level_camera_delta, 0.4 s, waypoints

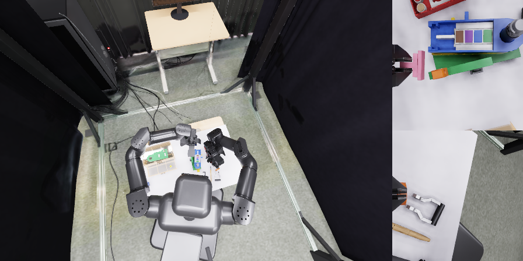R 182 1211 203, 32 78 -53, -86 0 -51, 0. L -12 1170 365, 0 100 1, -100 0 4, 7. Camera 1294, 2 92 38, 100 -2 0

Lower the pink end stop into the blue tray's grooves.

R500500500500500500500 L515506499500499500493
